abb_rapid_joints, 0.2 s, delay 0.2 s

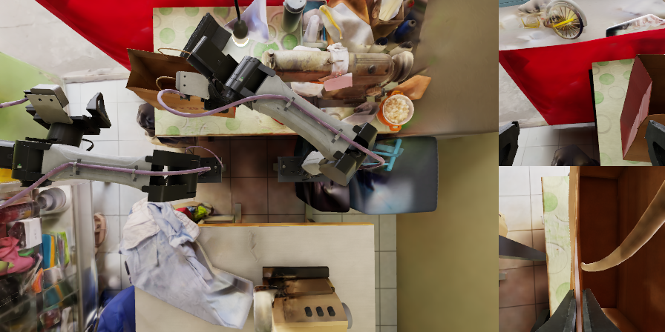R joints 54 92 88 -55 -12 -29, 207 124 296, 12 52 -84, 99 -8 9, 3. L joints 82 68 71 -70 65 73, 181 419 381, 92 4 -39, -1 -99 -12, 88. Camera 11 2 881, -1 0 -100, -1 -100 0
T_ROB_R: MoveAbsJ [53.8,92.4,87.6,-54.9,-12.0,-29.5], vmax, fine, tool0;
T_ROB_R: g_MoveTo 3.3;
T_ROB_L: MoveAbsJ [82.1,68.4,71.1,-70.2,64.9,72.8], vmax, fine, tool0;
T_ROB_L: g_MoveTo 88.2;

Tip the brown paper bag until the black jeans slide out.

T_ROB_R: MoveAbsJ [54.2,88.7,73.7,-45.4,-13.4,-31.5], vmax, fine, tool0;
T_ROB_R: g_MoveTo 0.0;
T_ROB_L: g_MoveTo 89.2;
